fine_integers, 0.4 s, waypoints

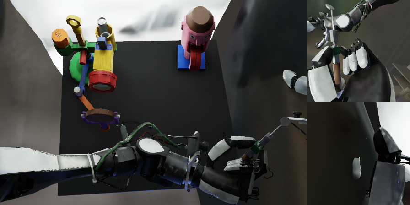R 515 -371 148, 76 65 2, -65 75 15, 24, tips 43 91 60, 44 42 66, 24 70 -1, 38 69 -17, 50 68 -32. L 304 -233 192, 63 -77 -6, -77 -63 0, 16, tips 23 -88 74, 22 -44 75, 20 -72 15, 37 -71 4, 53 -69 -8. Camera 150 -3 854, 37 -2 -93, -3 -100 0
51461,-37130,14762,-4420,15293,6769,2352,4256,9113,6041,4415,4240,6597,2363,6951,-93,3797,6946,-1654,4979,6791,-3193,30420,-23325,19178,17503,-8280,16514,1559,2259,-8813,7408,2215,-4412,7530,2024,-7233,1519,3703,-7070,362,5317,-6860,-794

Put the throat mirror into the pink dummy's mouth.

51352,-36972,14563,-4462,15342,6892,3027,4261,9042,6021,4414,4308,6573,2368,6951,-87,3797,6946,-1654,4976,6790,-3197,29646,-23984,18032,16902,-8285,16768,0,2262,-8827,7410,2215,-4404,7533,2024,-7233,1519,3703,-7070,361,5317,-6860,-795
